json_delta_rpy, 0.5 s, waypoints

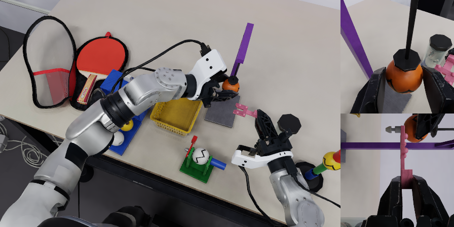R 416 -115 155, 78 62 -1, 0 1 100, 12. L 447 -30 176, 62 -68 -39, -73 -68 1, 40. Camera 74 -59 687, 43 21 -88, 44 -90 0

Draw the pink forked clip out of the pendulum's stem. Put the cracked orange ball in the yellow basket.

{"right": {"position": {"x": -0.6, "y": -6.5, "z": 3.2}, "rotation": {"roll": 0.1, "pitch": 0.2, "yaw": -1.6}, "grip": 0.00}, "left": {"position": {"x": 0.0, "y": -0.1, "z": 0.1}, "rotation": {"roll": -0.2, "pitch": -0.2, "yaw": -0.3}, "grip": 0.40}}
